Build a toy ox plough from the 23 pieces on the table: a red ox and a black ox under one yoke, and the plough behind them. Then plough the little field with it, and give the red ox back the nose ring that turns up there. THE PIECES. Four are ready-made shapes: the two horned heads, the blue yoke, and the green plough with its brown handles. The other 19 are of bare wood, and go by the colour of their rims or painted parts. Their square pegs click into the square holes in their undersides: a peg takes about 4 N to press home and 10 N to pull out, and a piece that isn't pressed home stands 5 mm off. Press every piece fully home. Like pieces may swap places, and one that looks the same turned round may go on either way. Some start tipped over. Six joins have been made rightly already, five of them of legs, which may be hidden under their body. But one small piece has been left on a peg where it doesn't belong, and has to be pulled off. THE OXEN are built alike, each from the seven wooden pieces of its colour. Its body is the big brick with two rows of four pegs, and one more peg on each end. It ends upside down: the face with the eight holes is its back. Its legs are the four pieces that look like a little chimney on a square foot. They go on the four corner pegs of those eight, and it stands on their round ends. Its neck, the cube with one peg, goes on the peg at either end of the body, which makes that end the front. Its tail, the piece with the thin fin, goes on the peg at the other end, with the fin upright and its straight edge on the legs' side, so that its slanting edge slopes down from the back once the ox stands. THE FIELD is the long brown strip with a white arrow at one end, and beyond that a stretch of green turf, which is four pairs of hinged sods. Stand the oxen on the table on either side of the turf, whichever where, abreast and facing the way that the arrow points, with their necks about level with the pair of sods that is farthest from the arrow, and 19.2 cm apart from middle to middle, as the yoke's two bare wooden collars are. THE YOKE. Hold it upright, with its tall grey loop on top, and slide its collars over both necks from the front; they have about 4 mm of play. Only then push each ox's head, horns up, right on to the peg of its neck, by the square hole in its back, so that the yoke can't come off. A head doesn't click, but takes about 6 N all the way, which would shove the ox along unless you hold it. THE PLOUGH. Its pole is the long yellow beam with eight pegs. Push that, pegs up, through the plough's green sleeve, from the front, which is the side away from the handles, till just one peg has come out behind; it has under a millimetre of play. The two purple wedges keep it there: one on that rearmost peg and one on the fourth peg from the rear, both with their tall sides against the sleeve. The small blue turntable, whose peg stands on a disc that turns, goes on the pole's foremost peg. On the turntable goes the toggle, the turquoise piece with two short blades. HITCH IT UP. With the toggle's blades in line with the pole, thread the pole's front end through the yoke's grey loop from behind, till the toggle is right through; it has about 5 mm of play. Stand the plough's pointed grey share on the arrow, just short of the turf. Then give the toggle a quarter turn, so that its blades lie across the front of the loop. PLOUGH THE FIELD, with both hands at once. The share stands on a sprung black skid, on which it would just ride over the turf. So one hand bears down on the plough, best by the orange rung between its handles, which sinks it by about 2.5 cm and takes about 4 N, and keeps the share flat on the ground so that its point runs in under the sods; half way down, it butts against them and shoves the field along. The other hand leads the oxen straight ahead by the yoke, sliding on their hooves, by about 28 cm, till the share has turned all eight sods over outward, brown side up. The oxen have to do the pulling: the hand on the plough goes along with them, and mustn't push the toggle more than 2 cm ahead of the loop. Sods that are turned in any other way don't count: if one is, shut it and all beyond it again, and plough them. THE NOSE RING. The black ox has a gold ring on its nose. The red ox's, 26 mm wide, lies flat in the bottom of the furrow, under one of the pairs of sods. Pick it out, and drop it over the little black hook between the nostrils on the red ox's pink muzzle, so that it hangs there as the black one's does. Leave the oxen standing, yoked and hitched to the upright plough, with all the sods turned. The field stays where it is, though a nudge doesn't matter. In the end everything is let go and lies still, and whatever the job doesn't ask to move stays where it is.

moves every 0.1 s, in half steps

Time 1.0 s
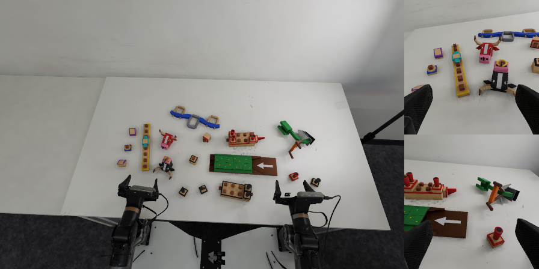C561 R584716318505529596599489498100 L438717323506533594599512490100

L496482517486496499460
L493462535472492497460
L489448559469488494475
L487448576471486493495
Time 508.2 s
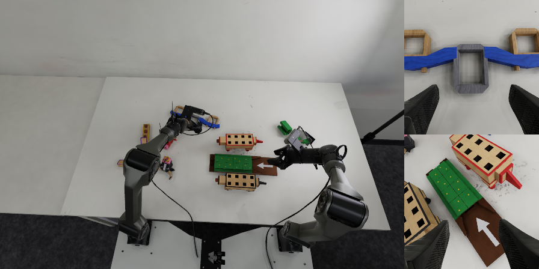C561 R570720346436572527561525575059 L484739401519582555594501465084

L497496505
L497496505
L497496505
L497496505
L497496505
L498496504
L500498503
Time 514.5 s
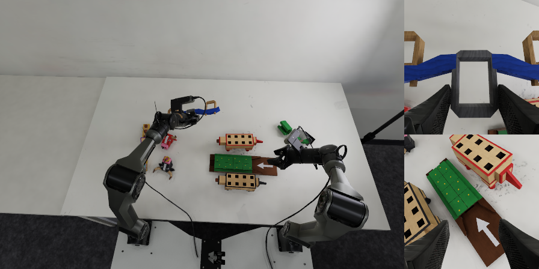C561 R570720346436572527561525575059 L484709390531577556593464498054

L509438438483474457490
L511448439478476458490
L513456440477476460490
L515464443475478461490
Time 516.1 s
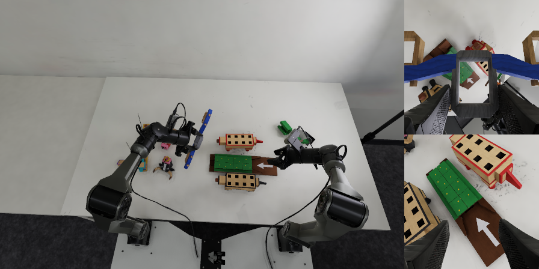C561 R570720346436572527561525575059 L493704358564574522539444573054

L528520477455486475490
L527522480455486477490
L527522480455486477490
L526524481454486479490
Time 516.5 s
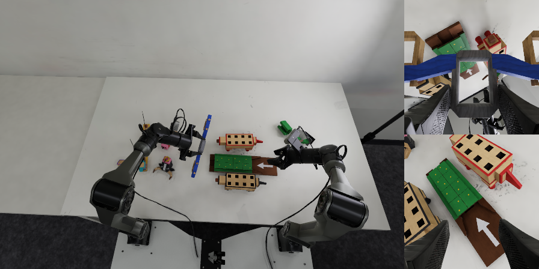C561 R570720346436572527561525575059 L496710355570571510527461588054

L526524484454486479490
L527526488454486479490
L525526490454486479490
L526526491455486480490
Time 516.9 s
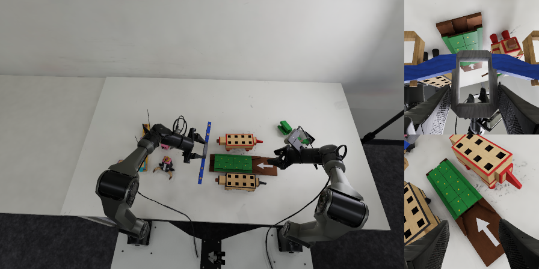C561 R570720346436572527561525575059 L499716352575566499517482597054

L525524492459486482490
L519516495470490486490
L519510497481494490490
L520506499488496492490
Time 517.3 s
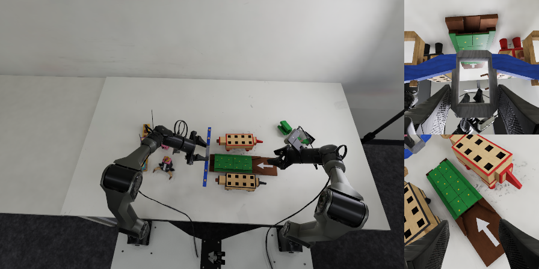C561 R570720346436572527561525575059 L501720352578562494510496599054

L522506498491498492490
L520506499492498494490
L523508499492498494490
L523508499495498494490
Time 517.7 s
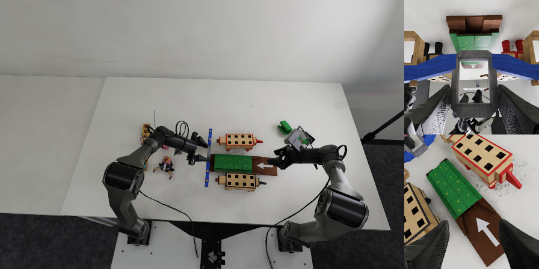C561 R570720346436572527561525575059 L503722352579561493509500600054

L520504499495498494490
L516500500498500494490
L513498500
L513496500
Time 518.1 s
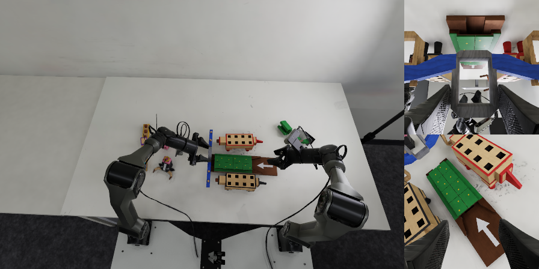C561 R570720346436572527561525575059 L504723351579561493508501600054

L510496500
L510496500
L510496500
L510496500
L510496500
L510496500
L508496501
L506496501
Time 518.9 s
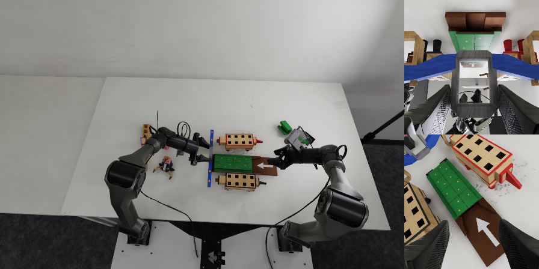C561 R570720346436572527561525575059 L505723351580560493508501600054

L503498500
hold
hold
L503496500
L503496500
hold
L502496499
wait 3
L510496500
L517496496
L516496497
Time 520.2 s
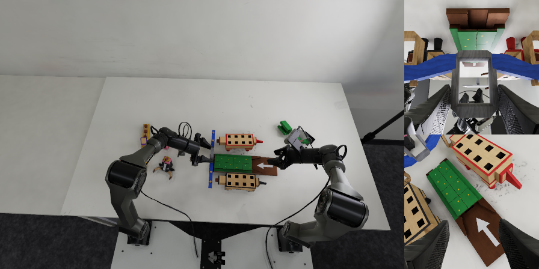C561 R570720346436572527561525575059 L507722350580559492510501600054

L515496503
L515496506
L515498506
L517498504
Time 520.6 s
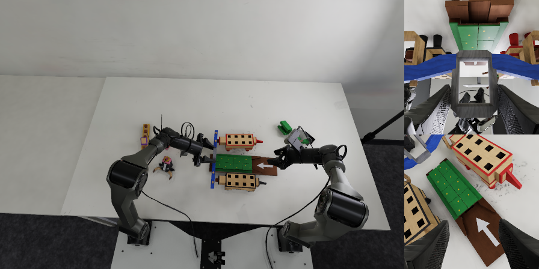C561 R570720346436572527561525575059 L509722350580559491510501599054

L517498504
L514498507498496501490
L508498506
L504500507
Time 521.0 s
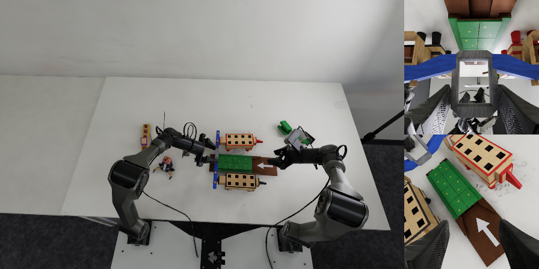C561 R570720346436572527561525575059 L511722350580559491510501599054

L501500507
L501500507
L501500507
L501500507
L501500507
L499498506
hold
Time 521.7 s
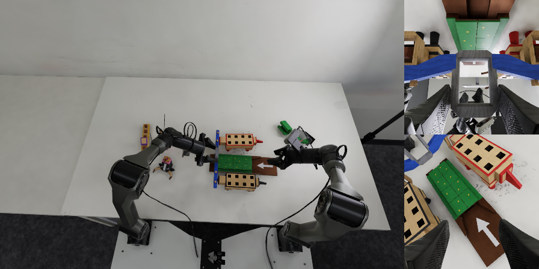C561 R570720346436572527561525575059 L511722350580559492509501600054

hold
hold
L506500501
L511500501
L517500499
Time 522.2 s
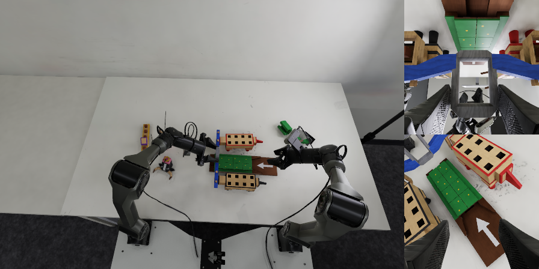C561 R570720346436572527561525575059 L512722351580559492509501600054

L519500497500498500490
L520500499
L520500499
L516500500
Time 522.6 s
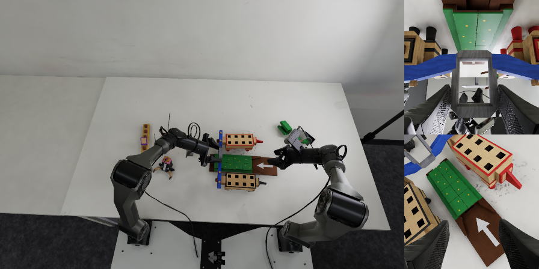C561 R570720346436572527561525575059 L516722350580559493508501600054

L516500500
L517500502
L517500499
L511500501
